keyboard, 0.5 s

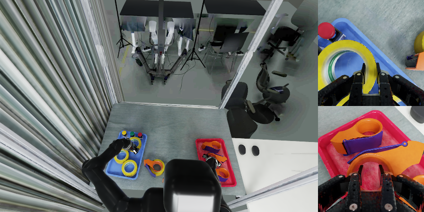R 426 1190 446, 33 79 52, 83 1 -55, 32. L -152 1200 524, 35 91 23, 57 -1 -82, 23. Camera 1284, 1 78 62, 100 -2 0

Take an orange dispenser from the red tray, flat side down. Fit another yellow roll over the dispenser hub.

R> a1 r8 s1 z41 L> d2 r6 s2 x23
